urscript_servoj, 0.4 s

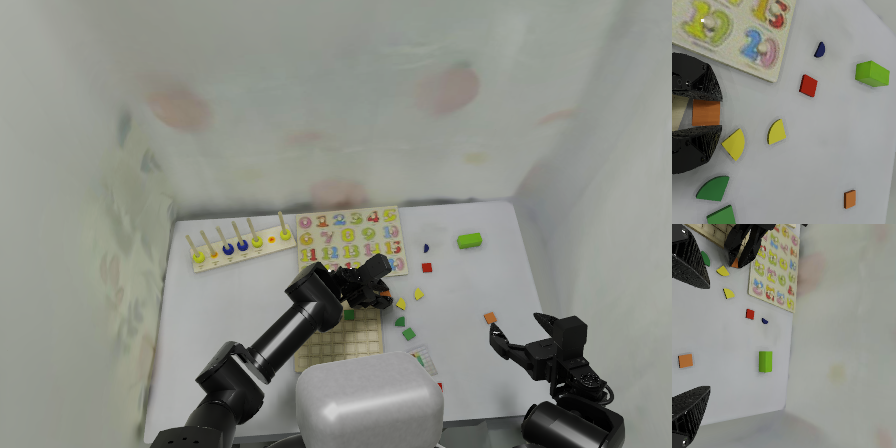R joints 18 -6 -28 -153 17 70 60, 379 -335 245, 79 22 -57, 26 -97 -2, 92. L joints -38 6 -48 -64 0 38 -38, 518 -88 11, 23 -60 -76, -93 -36 0, 23. Camera 3 19 1287, 50 3 -87, 3 -100 -1
servoj([0.3173, -0.1042, -0.4965, -2.6710, 0.3013, 1.2241, 1.0403]) # right
rq_move(0) # right
servoj([-0.6657, 0.1110, -0.8444, -1.1107, 0.0017, 0.6554, -0.6627]) # left
rq_move(190) # left

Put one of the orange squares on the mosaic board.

servoj([-0.6330, 0.2643, -0.8435, -1.3480, 0.0197, 0.7165, -0.7539]) # left
rq_move(220) # left
